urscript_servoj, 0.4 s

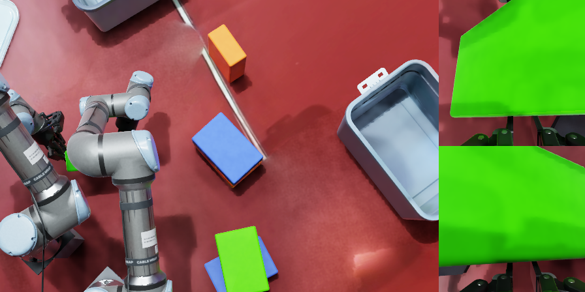R joints -42 -162 -75 -82 115 -90, 351 214 147, -77 -21 -60, 44 50 -75, 24. L joints -15 -148 -124 -41 82 110, 228 329 152, -4 -70 -72, -52 -60 61, 24. Camera 329 -302 2411, 13 11 -99, 67 -74 0
servoj([-0.7306, -2.8252, -1.3033, -1.4271, 2.0150, -1.5793]) # right
rq_move(186) # right
servoj([-0.2663, -2.5845, -2.1681, -0.7223, 1.4258, 1.9217]) # left
rq_move(185) # left

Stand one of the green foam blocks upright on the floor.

servoj([-0.6722, -2.9871, -1.1268, -1.6851, 2.0310, -1.5725]) # right
servoj([-0.1887, -2.7431, -2.0425, -0.9112, 1.5200, 1.8556]) # left
